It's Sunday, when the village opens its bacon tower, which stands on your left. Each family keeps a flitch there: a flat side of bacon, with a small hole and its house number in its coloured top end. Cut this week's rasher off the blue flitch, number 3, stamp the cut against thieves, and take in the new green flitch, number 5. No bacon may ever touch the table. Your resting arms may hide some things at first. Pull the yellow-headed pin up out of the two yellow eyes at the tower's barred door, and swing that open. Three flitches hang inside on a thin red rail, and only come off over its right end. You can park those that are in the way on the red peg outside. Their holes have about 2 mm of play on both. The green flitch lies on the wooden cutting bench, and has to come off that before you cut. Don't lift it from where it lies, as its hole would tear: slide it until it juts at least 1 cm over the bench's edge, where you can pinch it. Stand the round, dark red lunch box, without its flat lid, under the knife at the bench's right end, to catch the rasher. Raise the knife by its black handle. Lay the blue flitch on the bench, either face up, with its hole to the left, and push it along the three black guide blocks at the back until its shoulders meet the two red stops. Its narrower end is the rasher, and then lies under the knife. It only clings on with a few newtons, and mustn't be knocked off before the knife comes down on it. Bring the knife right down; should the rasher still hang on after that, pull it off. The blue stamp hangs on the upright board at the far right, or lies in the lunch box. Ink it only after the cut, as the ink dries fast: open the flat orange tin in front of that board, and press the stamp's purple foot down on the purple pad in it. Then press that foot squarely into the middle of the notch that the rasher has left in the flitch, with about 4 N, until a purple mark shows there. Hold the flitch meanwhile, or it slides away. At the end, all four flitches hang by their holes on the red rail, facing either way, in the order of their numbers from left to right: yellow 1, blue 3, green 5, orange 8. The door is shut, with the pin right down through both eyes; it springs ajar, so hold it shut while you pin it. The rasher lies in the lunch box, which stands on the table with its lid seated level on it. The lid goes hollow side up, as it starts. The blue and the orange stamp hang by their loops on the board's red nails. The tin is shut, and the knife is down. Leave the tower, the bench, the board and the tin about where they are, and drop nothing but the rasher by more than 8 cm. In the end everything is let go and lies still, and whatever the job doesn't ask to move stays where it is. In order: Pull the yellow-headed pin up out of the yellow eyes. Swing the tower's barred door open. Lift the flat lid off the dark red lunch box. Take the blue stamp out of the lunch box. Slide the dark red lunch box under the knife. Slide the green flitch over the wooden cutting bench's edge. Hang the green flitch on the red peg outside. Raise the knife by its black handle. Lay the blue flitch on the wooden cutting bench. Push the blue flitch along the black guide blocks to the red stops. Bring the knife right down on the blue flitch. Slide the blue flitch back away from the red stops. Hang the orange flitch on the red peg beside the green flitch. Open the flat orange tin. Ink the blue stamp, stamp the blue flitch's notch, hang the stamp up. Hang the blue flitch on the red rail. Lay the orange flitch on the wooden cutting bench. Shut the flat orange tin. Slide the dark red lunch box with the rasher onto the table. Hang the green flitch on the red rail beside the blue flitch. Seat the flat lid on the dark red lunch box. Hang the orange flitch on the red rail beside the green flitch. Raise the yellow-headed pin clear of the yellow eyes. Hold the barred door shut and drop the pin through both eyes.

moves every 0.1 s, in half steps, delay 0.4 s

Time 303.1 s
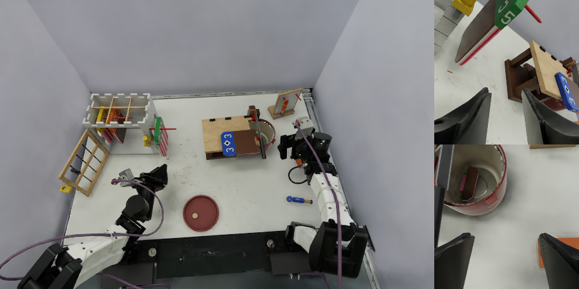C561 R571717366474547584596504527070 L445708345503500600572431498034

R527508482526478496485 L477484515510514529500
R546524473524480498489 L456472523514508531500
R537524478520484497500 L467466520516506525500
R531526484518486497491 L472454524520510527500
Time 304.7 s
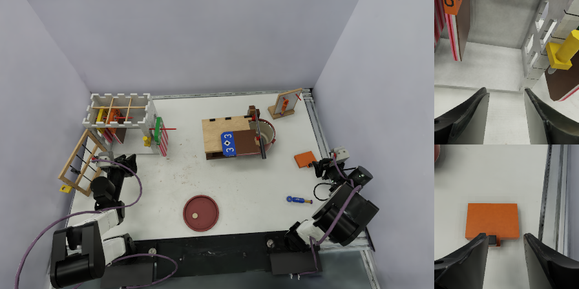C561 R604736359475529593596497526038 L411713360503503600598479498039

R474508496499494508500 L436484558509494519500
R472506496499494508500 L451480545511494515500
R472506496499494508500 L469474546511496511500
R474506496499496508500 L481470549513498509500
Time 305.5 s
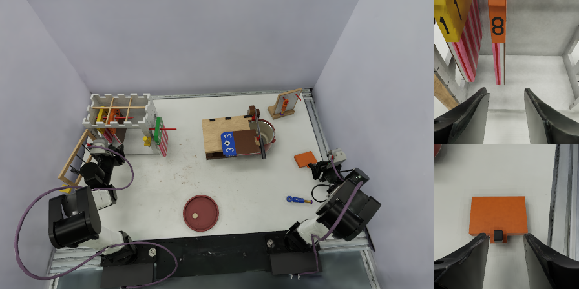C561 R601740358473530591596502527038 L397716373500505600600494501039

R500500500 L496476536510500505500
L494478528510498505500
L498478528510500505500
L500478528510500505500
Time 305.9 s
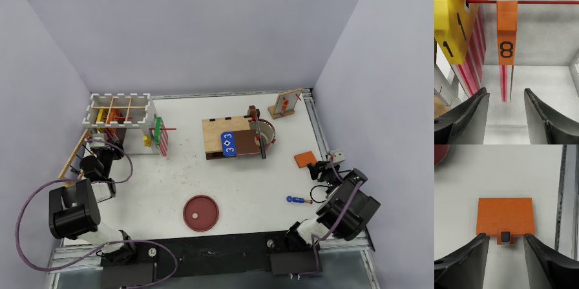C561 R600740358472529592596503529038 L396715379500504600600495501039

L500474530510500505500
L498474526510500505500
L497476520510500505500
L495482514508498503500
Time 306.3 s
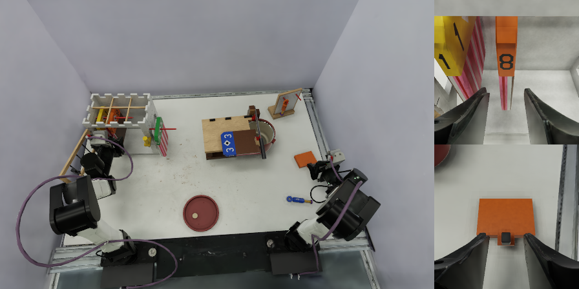C561 R600740358472529592596503529038 L396715381500504600600495500039

L497484512508498503500
L497482512508498503500
L497482512508498503500
L497482512508500503500
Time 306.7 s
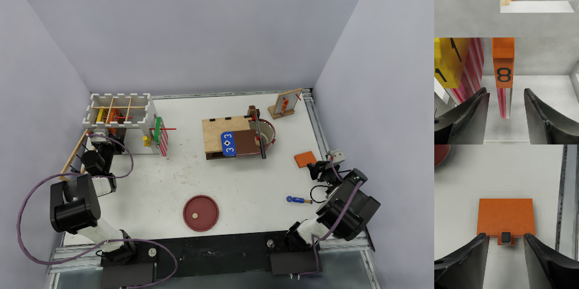C561 R600740358472529591596503529038 L396714383501503600600496499039

L497482508508500503500
L498484504506500502500
L500488502
L500494500
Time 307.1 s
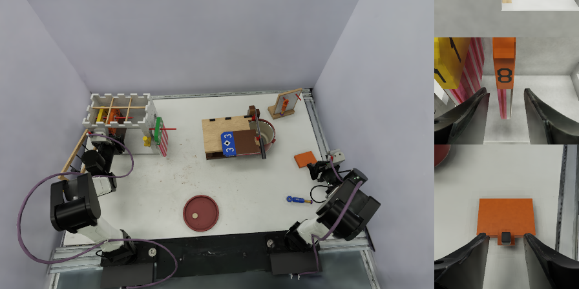C561 R600740358472529591596503529038 L396714384500502600600496500039

L500496500
hold
hold
hold
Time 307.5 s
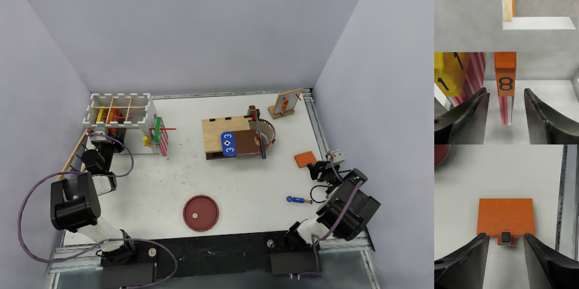C561 R600740358472529591596503529038 L395713385500500600600497500039

R505498508502502496500 L500498500500500500462
R511496517504502494500 L500498500500500500462
R507506522504502494500 L500500498500500500476
R504514528504500494500 L502502498498498500487
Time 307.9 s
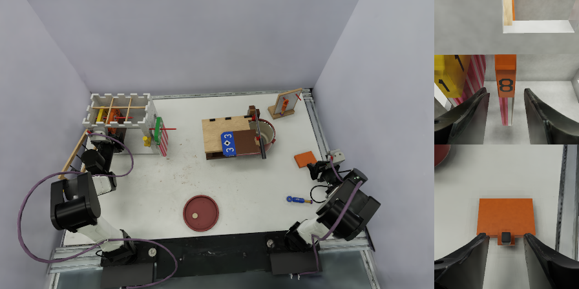C561 R600740358472529591596503529038 L395713385500500600600497500039

R502518526504500494500 L506500498498498500487
R502520524504500496500 L510496499498496500487
R503516514502502496500 L520494497
R501516508500502500500 L530494496500496500490
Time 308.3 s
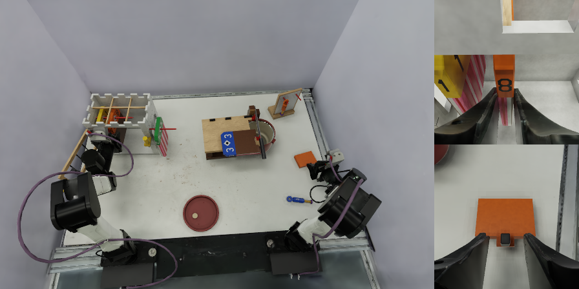C561 R599742360471529591595503530038 L395713385500500600600497500014

R504508504500502500474 L540496495
R504504504500502500474 L551496493
R504498504500502498477 L561498494
R502498504500502498494 L570498495500510500490
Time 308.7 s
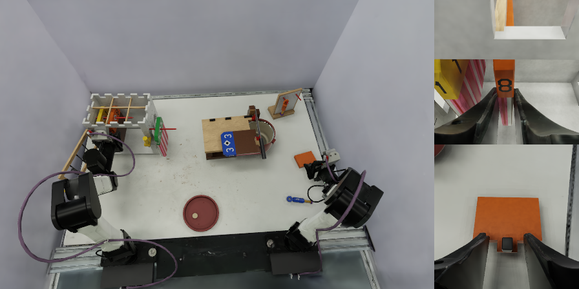C561 R598746361469529591595503531038 L396712385497500600600497503014

R502498504500502498495 L565496492500508500490
R502498504 L561496492500508500490
R502498504 L561496490500508500490
R502498502 L555496489
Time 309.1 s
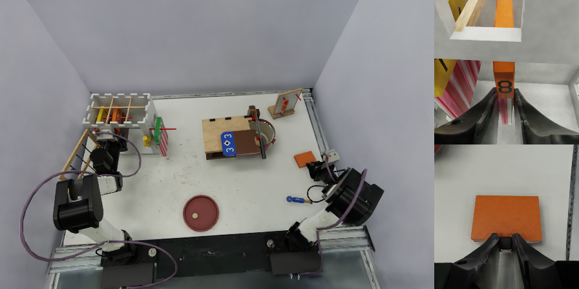C561 R598747361469529591595503531012 L401712386494500600600497506014

L541496491
L535494490502506500490
L527494490502508500490
L529494488502512500490
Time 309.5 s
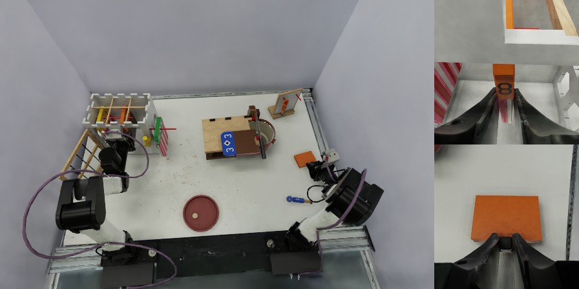C561 R598747361470529591595503531012 L410713386496501600600497504014

L535494488502514500490
L539494488502516500490
L539494488502518500490
L535494488502516500490
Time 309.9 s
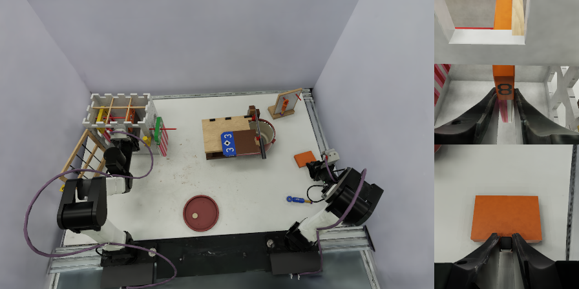C561 R598747362470529591595503530012 L412713386497501600600497503014

L531494488502514500490
L529494488502514500490
L527496488502514500490
L519494489502510500490
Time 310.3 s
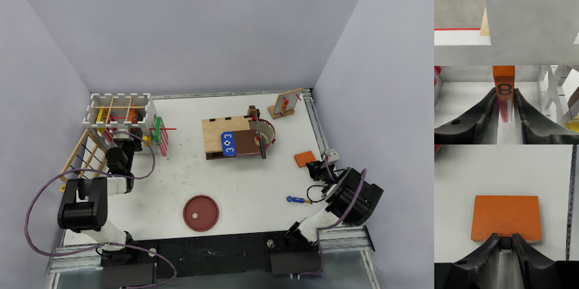C561 R598747362470529591595503530012 L416713386500501600600497500014

L513494489502508500490
L511494489502506500490
L511492489502506500490
L509492491
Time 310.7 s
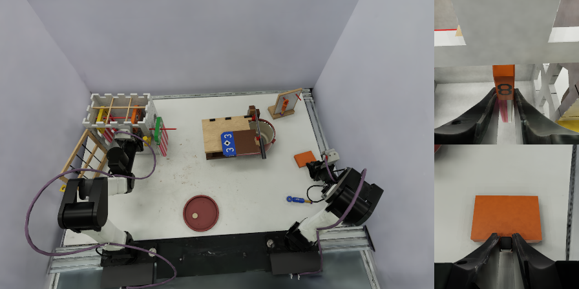C561 R598747362470529591595503530012 L418713386504501600600497496014

L504488494
L502490498
L500496498
L500498500
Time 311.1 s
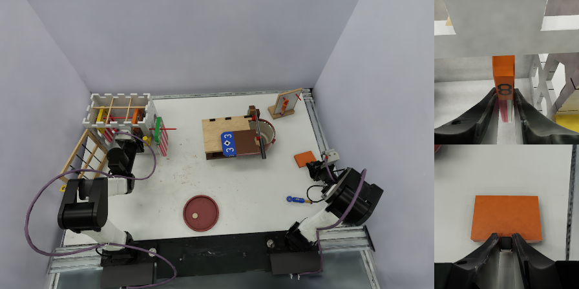C561 R598747362470529591595503530012 L419713385506502600600497494014

hold
L498496502
L498496502
R495518488486502503490 L512510493494514502490
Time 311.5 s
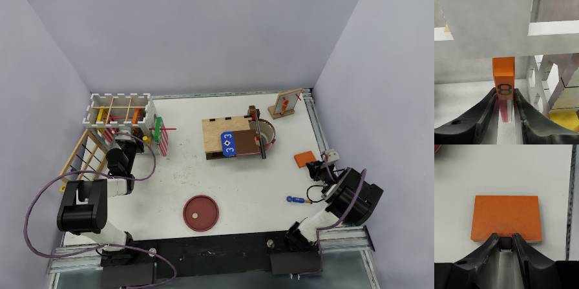C561 R598747362470529591595503530012 L420713384507502600600497493014

R490538475469504508490 L525526482486528503490
R490532475460504503490 L512516471488526505490
R489528479452502501490 L491508459490518505490
R487524477444502498490 L473512446490508503490
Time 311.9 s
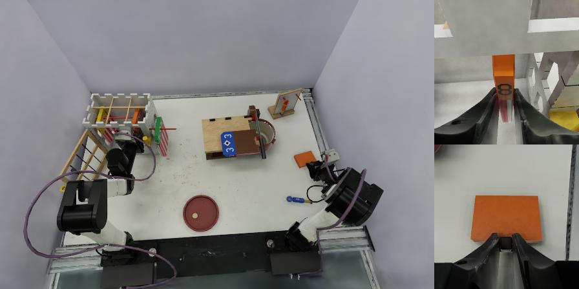C561 R598747361470530591595503530012 L420713384508502600600497492014

R488524475438504496490 L472520436488504501490
R490522473434504494490 L482538431480502501490
R490520469430504494490 L487552427470502500490
R492514471428504491490 L488546431470502500490
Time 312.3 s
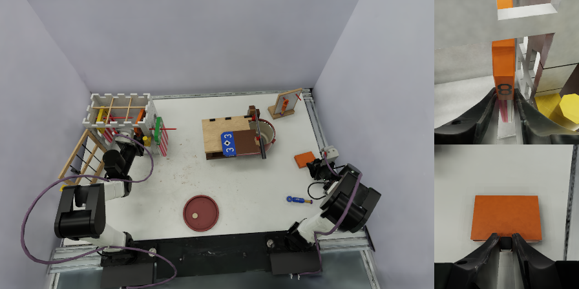C561 R598745361472541587596503529012 L421712379518503598598499482014

R492510471427504489490 L486540433470502500490
R494506474425504487490 L486540433468502500490
R495504478427504487490 L490544433466502500490
R495502484429502487490 L490546431466502498490
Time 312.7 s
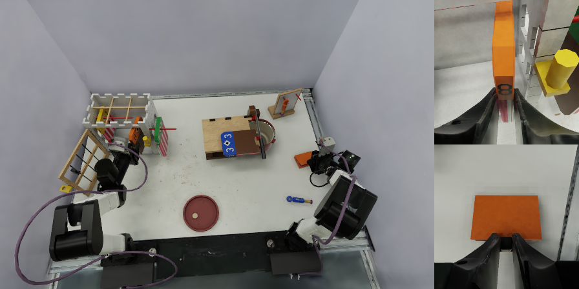C561 R598742362476562575596504528012 L419713368519509598598499481014

R495498484429504485504 L493550429464502498490
R495496484429504485500 L493556423460502495490
R495494484431504486490 L497558420458504495490
R493492484431506486490 L500556414456506495490
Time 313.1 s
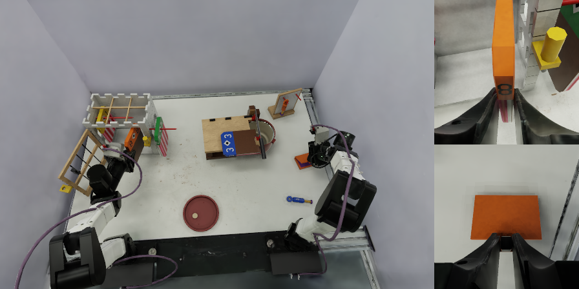C561 R598739362482582554596503527012 L417710360519514597598500481014

R493490484431506484490 L500552412456506493490
R491488487433506484490 L502538412458506493490
R491486489435506486504 L502520414462506494490
R493490512455504489500 L501498418466496492490
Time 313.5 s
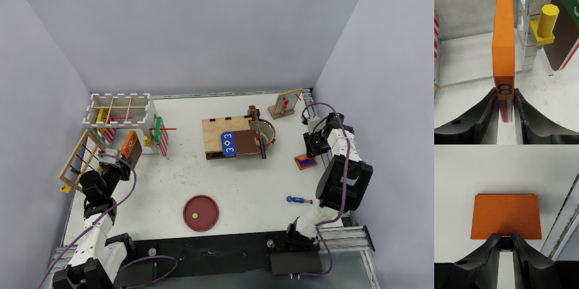C561 R597736364489595529596503529012 L415710349518522596598500481014

R494496534476504492490 L499486422471486490490
R493498522486502495490 L506498442473486488490
R494496508492504497490 L509494452482480493490
R496496496492504497490 L513484461490474495490
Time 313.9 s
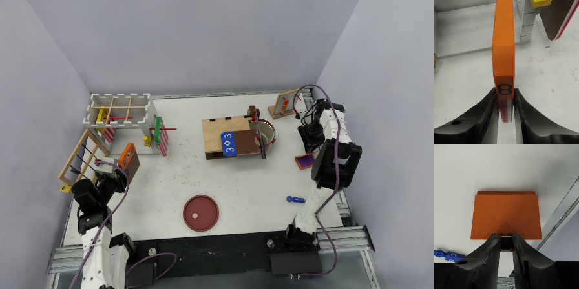C561 R597734368497600503596502529012 L413711338517532593598499483014

R496498494492506499490 L526476468498476496490
R498498496494506500490 L536464474506480496490
R498498496494506500490 L531468488506478494490
R496498496494504500490 L526480498503476492490
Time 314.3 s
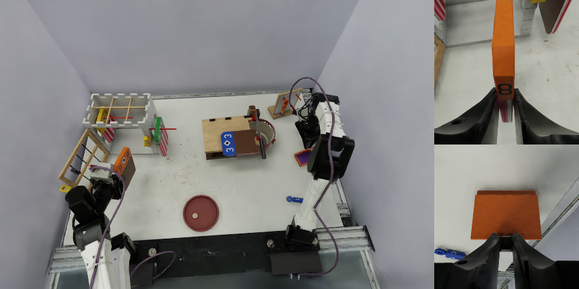C561 R596734372498600501595501530012 L415707331511534593599499488014

R496498496 L524484508501474490490
R496500494 L521478513507472488490
R496500494 L529470524511470487490
R496500496 L538464534515470483490
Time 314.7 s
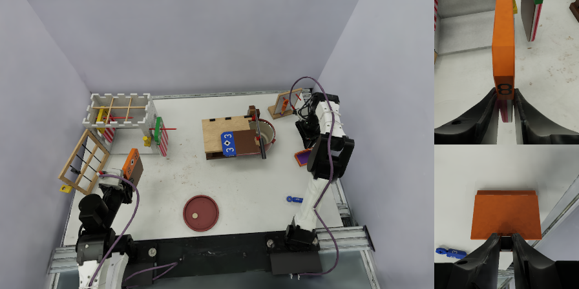C561 R596734372499600500596501528012 L427701328515526595599501485014

R496500496 L524470536513470485490
R496500496 L528476536513474485490
R498500496 L536480534513478485490
R498502498500500500504 L558486534511486487490
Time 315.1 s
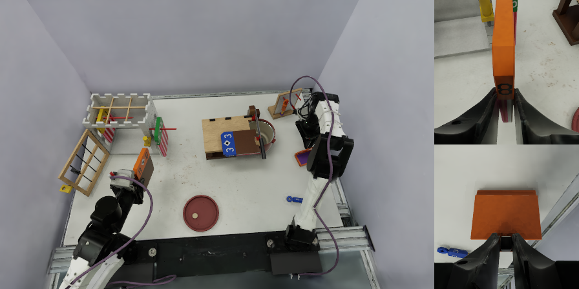C561 R596734372499600499596501527012 L438698328516522596599497484014

R500502498 L552496527507492490490
R500500498500500500490 L550506531505490492490
L552508531505492492490
L566512534504494494490
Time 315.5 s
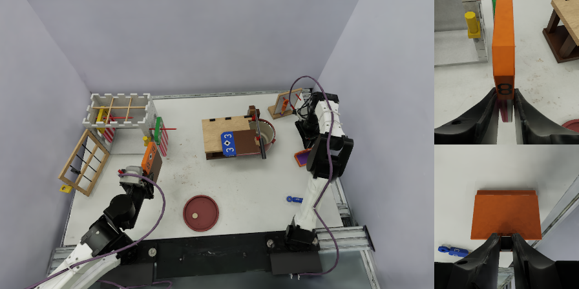C561 R596734372499600499596501528012 L446695332515515598599492486014

R500502498500500500504 L577518543504496496490
R500502498500500500490 L575518551506496496490
L559504550508494495490
L550490561514492493490
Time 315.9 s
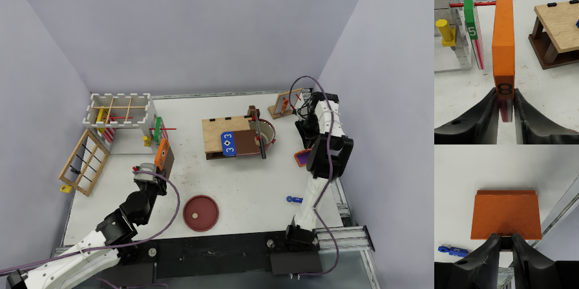C561 R596734372499600499596501528012 L457696335517514598598491484014

L545476575521492491490
L536474570520492493490
L521478580520490493490
L506476589522488493490
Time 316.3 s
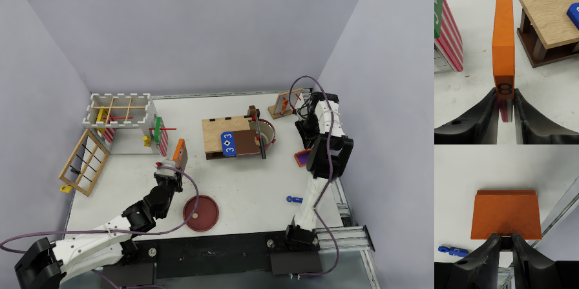C561 R596734371499600498596502528012 L467705341518516597598495482014

L503476582518488493490
R500498502500500500504 L499490578514488497490
R500498502500500500490 L496498568510490499490
L494502566508488501490
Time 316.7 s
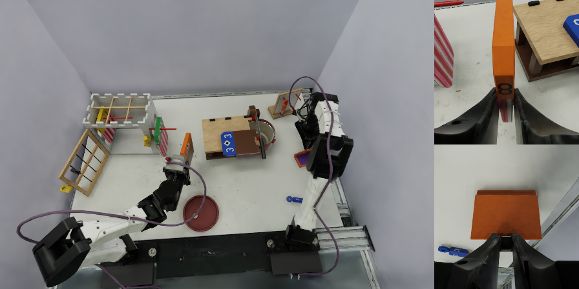C561 R596734371499600498596502528012 L471706350515510598599495485014

L495504552506490500490
L493506542504492502490
L490504537502492500490
L487506539502490500490
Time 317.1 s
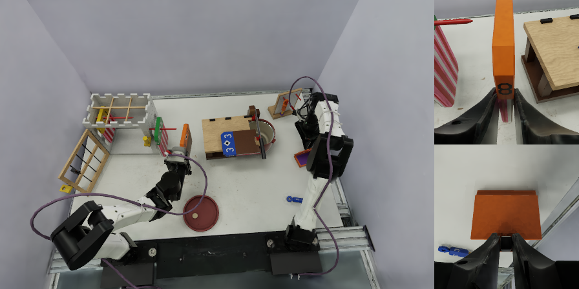C561 R596734371499600498596502528012 L470708360509506599600496491014

L488510535500492502490
R500498500500500500504 L492512532498492502490
R500498502500500500490 L492510528498494502490
L492508528498494502490
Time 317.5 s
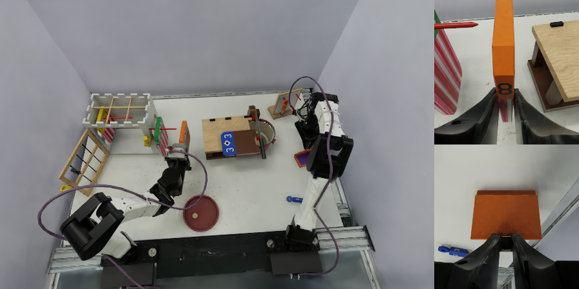C561 R596734371499600498596502528012 L468709364506505600600496494014

L490512525498494502490
L488514525498492504490
L492510524498494502490
L495506522
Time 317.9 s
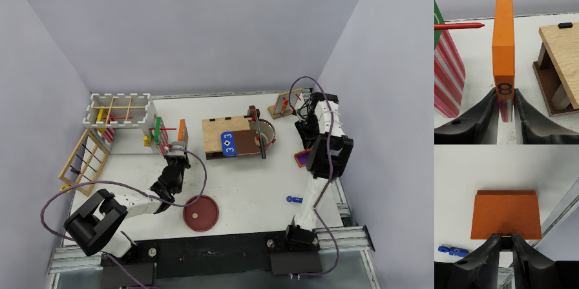C561 R596734371499600498596502528012 L467710366504505600600497496014

L497502520
L499502518
L499502518
L499502518
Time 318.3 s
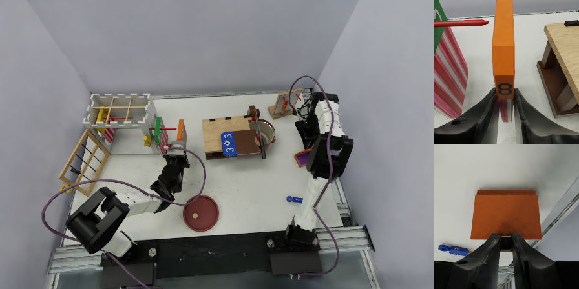C561 R596734371499600498596502528012 L465712367503506600600498498014

R500502502502500500504 L499504516
R500502502502500500490 L499506508
L500506502
hold
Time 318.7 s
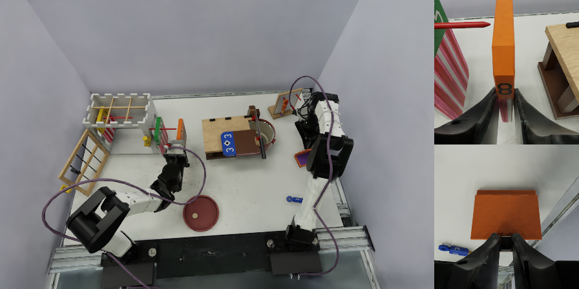C561 R596734371499600498596502528012 L465711368502506600600497498014

hold
hold
R500502498500500500524 L500502502
R500502500500500500524 L502504502
